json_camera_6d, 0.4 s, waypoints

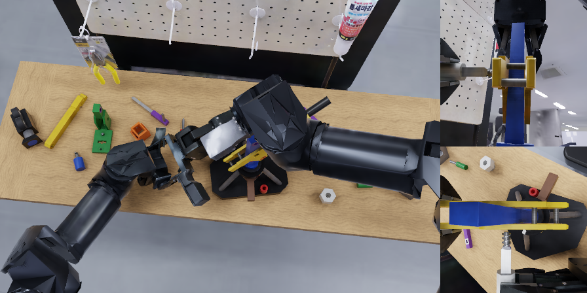R 126 -31 910, 29 20 94, -45 -83 32, 29. L 23 -59 954, 81 -52 -27, 40 14 91, 20. Camera 1164, 0 -36 -93
{"right": {"position": [0.126, -0.031, 0.910], "rotation": [-0.843, 0.518, 0.146, -0.455, -0.831, 0.321], "gripper": 0.029}, "left": {"position": [0.023, -0.059, 0.954], "rotation": [0.436, 0.839, -0.325, 0.396, 0.145, 0.907], "gripper": 0.020}}

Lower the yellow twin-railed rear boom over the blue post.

{"right": {"position": [0.126, -0.031, 0.910], "rotation": [-0.843, 0.517, 0.146, -0.454, -0.831, 0.320], "gripper": 0.000}, "left": {"position": [0.026, -0.054, 0.953], "rotation": [0.436, 0.839, -0.325, 0.396, 0.145, 0.907], "gripper": 0.000}}
